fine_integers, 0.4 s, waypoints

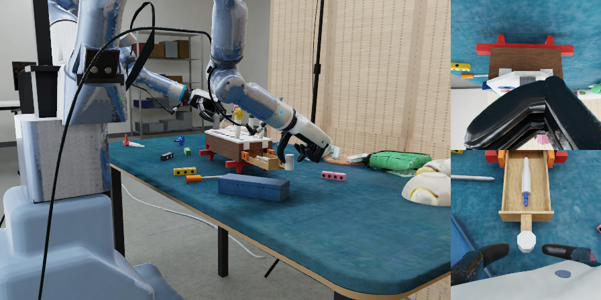R 403 -280 73, 9 64 -76, 99 -13 1, 38, tips -7 93 120, -23 121 145, -25 79 89, -39 79 74, -58 82 68. L 461 166 123, -8 -82 -57, 100 -9 0, 18, tips 2 99 116, 24 115 143, 24 77 86, 39 75 74, 56 75 66. Camera -234 -966 266, 54 82 -18, 84 -55 0
40262,-27982,7275,-19469,-17115,-7192,3752,-726,9279,11995,-2271,12132,14487,-2468,7900,8855,-3901,7909,7371,-5756,8221,6805,46131,16571,12319,17298,15734,-9020,1817,200,9867,11621,2376,11495,14286,2417,7740,8643,3948,7490,7430,5619,7520,6579

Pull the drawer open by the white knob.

40253,-28031,7265,-19464,-17105,-7202,4358,-726,9280,11994,-2271,12106,14481,-2468,7900,8855,-3901,7909,7371,-5756,8221,6805,46034,16507,12364,17331,15725,-9100,3914,354,9472,12214,2386,11985,14427,2415,7740,8639,3948,7490,7430,5619,7520,6578
